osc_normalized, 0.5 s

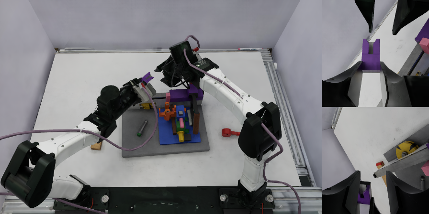R 425 6 225, 64 34 -69, -49 -52 -70, 41. L 375 78 234, 79 -61 -9, -53 -59 -61, 27. Camera -168 9 954, 52 0 -86, -1 -100 0

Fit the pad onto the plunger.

[-0.097, -0.056, 0.117, -0.008, -0.002, -0.007, 0.07, -0.147, 0.324, -0.017, -0.015, 0.298, 0.231, 1.00]
